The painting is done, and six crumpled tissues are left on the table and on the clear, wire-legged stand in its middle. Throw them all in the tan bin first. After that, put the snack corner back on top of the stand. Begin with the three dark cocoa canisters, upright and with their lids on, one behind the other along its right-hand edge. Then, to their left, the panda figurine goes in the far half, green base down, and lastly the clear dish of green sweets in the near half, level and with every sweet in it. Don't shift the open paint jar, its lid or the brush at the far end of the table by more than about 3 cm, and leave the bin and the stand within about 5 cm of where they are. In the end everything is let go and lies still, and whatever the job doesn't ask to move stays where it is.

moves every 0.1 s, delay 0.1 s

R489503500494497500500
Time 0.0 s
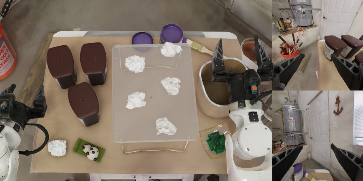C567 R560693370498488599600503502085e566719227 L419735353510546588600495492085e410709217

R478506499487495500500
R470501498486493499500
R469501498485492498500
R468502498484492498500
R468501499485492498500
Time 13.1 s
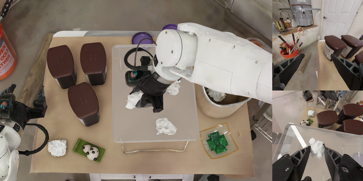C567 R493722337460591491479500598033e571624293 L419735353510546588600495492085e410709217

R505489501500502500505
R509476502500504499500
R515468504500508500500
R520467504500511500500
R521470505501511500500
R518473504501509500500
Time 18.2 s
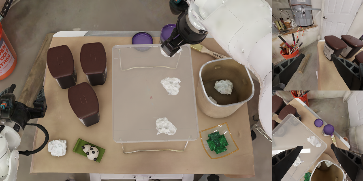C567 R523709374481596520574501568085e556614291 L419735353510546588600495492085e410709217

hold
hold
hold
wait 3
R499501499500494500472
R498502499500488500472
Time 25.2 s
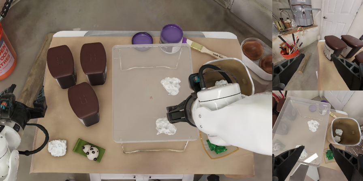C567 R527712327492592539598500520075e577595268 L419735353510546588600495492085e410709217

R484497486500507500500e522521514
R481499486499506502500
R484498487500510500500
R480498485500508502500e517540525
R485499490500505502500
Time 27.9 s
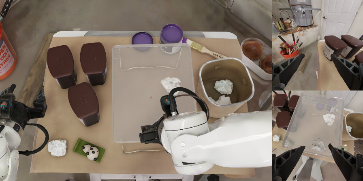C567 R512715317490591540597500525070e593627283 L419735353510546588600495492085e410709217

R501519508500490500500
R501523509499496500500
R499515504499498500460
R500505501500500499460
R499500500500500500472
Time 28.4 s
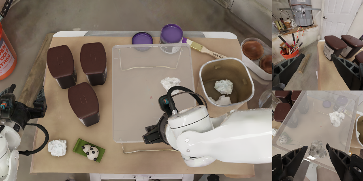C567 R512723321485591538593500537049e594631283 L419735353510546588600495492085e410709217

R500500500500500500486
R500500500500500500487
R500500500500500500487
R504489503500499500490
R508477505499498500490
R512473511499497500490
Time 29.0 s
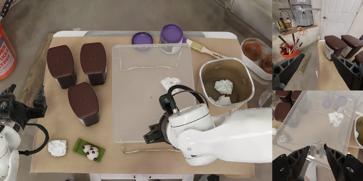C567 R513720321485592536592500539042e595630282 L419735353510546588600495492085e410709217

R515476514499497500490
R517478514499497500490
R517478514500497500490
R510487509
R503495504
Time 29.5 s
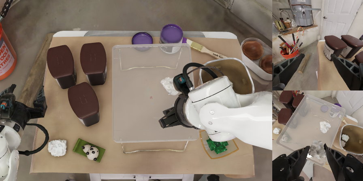C567 R521709327483593533590500544042e602627274 L419735353510546588600495492085e410709217

hold
hold
R508502510501503501490e502500498
R530510533504509503490e508503492
R561520555507516503490e514508485
R584527557507518502490e517510481
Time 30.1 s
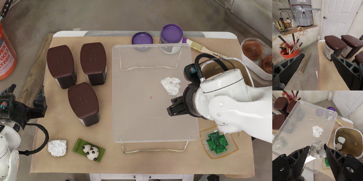C567 R529711337483590540593501537042e604628271 L419735353510546588600495492085e410709217

R586528544506515500490e515510481
R563521525504510499490e510507487
R527510508501505500490e504503494
R506501501
hold
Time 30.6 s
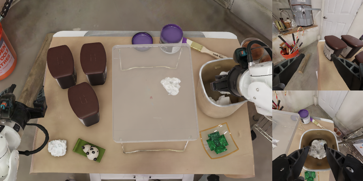C567 R557721353490587549598500520042e610631265 L419735353510546588600495492085e410709217

hold
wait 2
R500494500500500500529
R500488500500500500529
R499491501501499500519
R499497501
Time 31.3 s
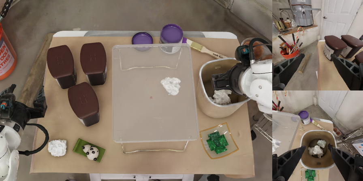C567 R557718354490587549598500519068e610631264 L419735353510546588600495492085e410709217

hold
hold
hold
hold
R494499499499498500500e496496504
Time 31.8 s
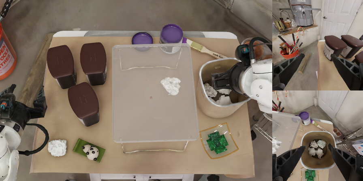C567 R557717354490586549598500520069e609630265 L419735353510546588600495492085e410709217

R478496499496494499500e488487514
R461492500494488498500e475475525
R449487499493485498500e464466529
R448486495491485496500e455462528
R450485491491485495500e450462524
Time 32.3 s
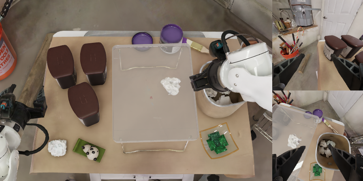C567 R539714351484592537593501538069e598620273 L419735353510546588600495492085e410709217

R457486490492487495500e451466516
R469489492494491495500e459474510
R483493496497496497500e474485505
R494497500e490494501
hold
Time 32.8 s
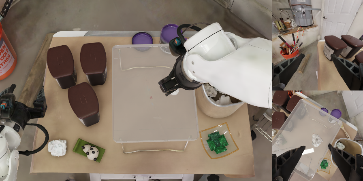C567 R521709345485596523585501553069e579607280 L419735353510546588600495492085e410709217

hold
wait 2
R499510503 L504502489495504501500
R497520506 L508505479490509502500
R496525506 L509503473489511504500
R496525506 L510504471488511505500
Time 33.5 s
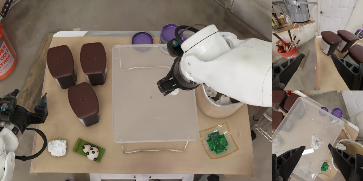C567 R520714347485596523585500553069e577609282 L421737347516555582599495484085e406706216

R497523505 L512505470488512505500
R498520504 L511504471488512505500
R499511503500500500460 L510505470488512506500
R499504501500500500460 L511504471489512507500e473467503
R499500501501500500474 L511505470489512507500e472464506
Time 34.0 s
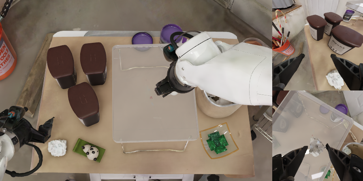C567 R519723349485596523585500553048e574614287 L428740332526573563593498464085e396695215

R499500501500500500486 L511507468488513508500
R500501500500499500486 L512507468488512508500
R500501500500499500486 L512506470489512508500
R505489500501501501490 L512505472491512507500e482464517
R509477500502503501490 L510504475492511507500e484463518
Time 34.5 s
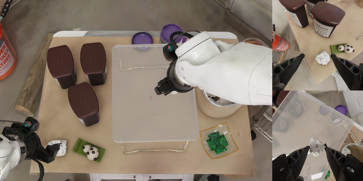C567 R519722349485596524585500553042e575613286 L434743316527588540583500445085e386681219

R507482502 L505504484495507505500
R509488501502502501490 L503501495
R514488500503503501490
R514487502504503501490 Le495482508
R507493500 Le494478510
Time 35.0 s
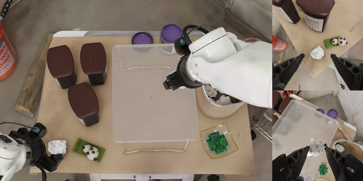C567 R525714350484595529588500548042e580610281 L436744311525591532579500439085e382672223

R507494501501501501490
R507493501501501501490
R507493501502501500490 Le496483508
R506495500502501500490 Le496480509
R506495500 L498500500
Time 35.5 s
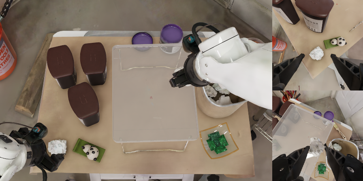C567 R528711350484593532589500546042e584608278 L436744311525591532578500438085e380666225

R506495501501501500490 L499500500
R506494501501501501490
R505496500
R502499500 Le498490505
Le499491505
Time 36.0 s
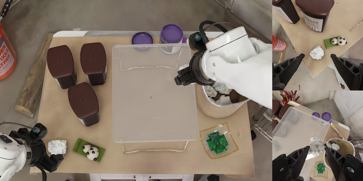C567 R530708351483593533590501544042e586608276 L436744311525591532579500438085e380664226

hold
hold
hold
R526514505501508500490e507505499
R577542509500522500490e520516496
R593552503498526499490e523520496
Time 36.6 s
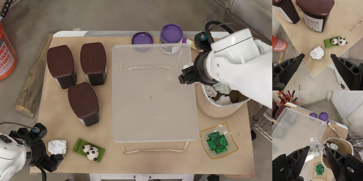C567 R538712353485592536593501536042e587609276 L436744311525591532579500438085e379662227

R553530498499514498490e512511498
R511506500
hold
hold
hold
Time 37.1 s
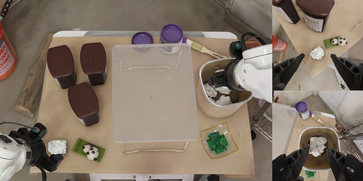C567 R556723354493593537598500520042e593613275 L436744311525591532579500438085e379662227

R500493501500499500531 L501503501500506500485
R500487500500498500531 L501506502500513500485
R501486497502493499471 L500508503499516500493
R503488491503487497460 L500508504499517500500
R505495483503484496467 L500507505500516500500
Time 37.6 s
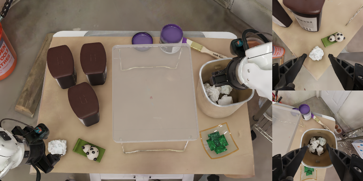C567 R557718353491592538596497528046e595612271 L436746311531591526564500423071e380666229

R506499480504483497487 L500508504500517500500
R506501478503482497500 L500509504500517500500
R506500478503482496500 L500509504500517500500
R506500479504483496500 L501510504499517499500
R506501478504483497500 L502512504499516499500
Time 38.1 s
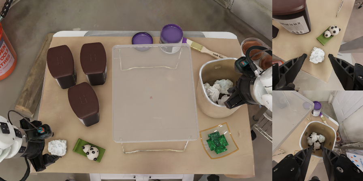C567 R560717344485590541580487558023e603611261 L437750313538591515535500406071e382673234

R506501478504483497500 L505517504500511500500
R507501478504483497500 L508522503500506500500
R507500478505483496500 L506514500499503500460
R507501478505484496500 L501504499499500500460
R506501478504483497500 L499500501500500500471
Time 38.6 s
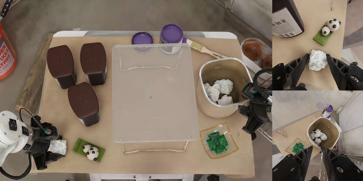C567 R564717333477587543556475579023e608611249 L439757314540591508521500402048e385680238

R507501478504483497500 L499501500500500500489
R509501479505484496500 L500501500500500500489
R508502478505484496500 L500500500500500500489
R507502481505485496500 L502485500
R506503484504487497500 L503471501500499499490
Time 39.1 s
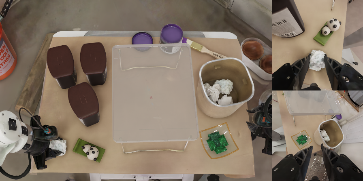C567 R567717323468584543525464590023e607607240 L439757314540591508521500402039e385679238

R505503488504490498500 L504467504
R505503490504491497500 L505468503501499498490
R504504490504490497500 L507465502501499497490
R504504490504489498500 L506463503502499497490
R504503494502494499500 L504476503
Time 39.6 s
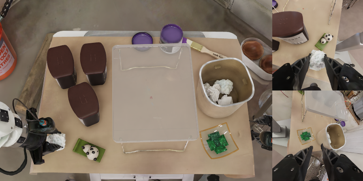C567 R569719317462582543504456589023e606605238 L442740315543590510523499403039e383674238

R505503496502495498500 L504477502501499499490
R504504494504491498500 L507469501500499498490
R505506493505490498500 L507462504502499497490
R504504496503494498500 L504476503
R503505496502494499500 L504477502501500498490
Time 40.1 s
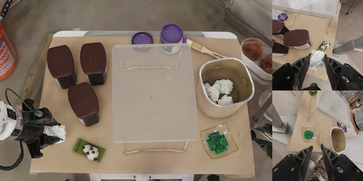C567 R570721313458581542489450586023e607605237 L444726316546588512526500403039e382670238

R503507496504490498500 L506469501500499497490
R504509494505490498500 L506462504502498498490
R503505496503494499500 L504476502
R503507497502494499500 L505476502501500498490
R503508498504491498500 L506469501501499497490
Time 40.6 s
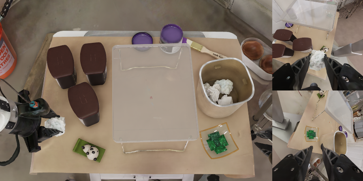C567 R571724311454579540474445580023e608608238 L447712317549586514527499404039e381667238

R503510496505490498500 L507463504502499497490
R502507498503494499500 L504476502
R502509498503494499500 L504476503502499498490e498489503
R502511498506489498500 L505469502501498498490e498487504
R503512497505490499500 L504470502501499499490
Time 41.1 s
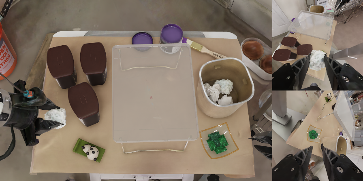C567 R571728309449577538460440569023e611612238 L449698318553584516530499404039e381665240

R503515499506489499500 L504485501
R502520499507485498500 L501497501
R502513500504491499500 Le498492498
R502510502504494499500 Le498491497
R501512502506491499500
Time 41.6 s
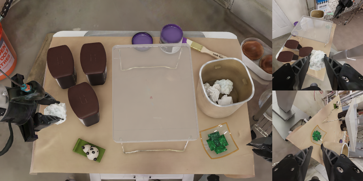C567 R572736308443575534445435553023e616622239 L450692318554583516530500405039e381662242

R501513501505491499500
R502508502503495499500
R501506502503496500500
R501507501503495500500
R501508500503495499500 Le498492497
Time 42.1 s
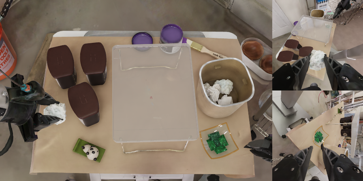C567 R571740308440573532439432540023e619629239 L450692318553583516530500405039e381661242

R501507501503495499500 Le498492497
R501507501503495500500
R501505502502497500500
R502502502
hold
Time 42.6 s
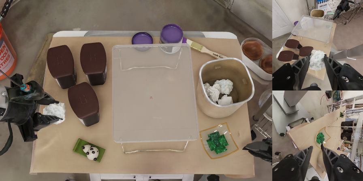C567 R571743308437572530435431532023e620634239 L450692318553583517530500405039e380660241

hold
hold
hold
hold
hold
